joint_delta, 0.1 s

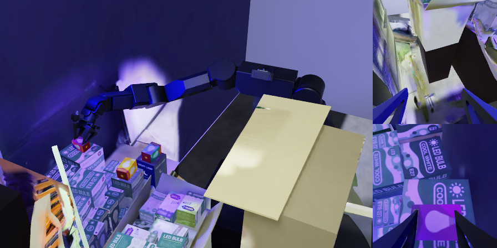R joints -55 58 16 -44 -51 20 61, 654 -674 294, 68 -13 -72, -19 -98 0, 48. L joints -11 -22 -48 136 -6 27 -53, 377 57 172, 82 -36 -45, -41 -91 -1, 74. Torso joints 140. Base. Camera 1876 350 1427, -76 -32 -56, -39 92 0

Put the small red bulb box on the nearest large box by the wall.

R498498503511503502497494 L500500500500500500500501 B500500500
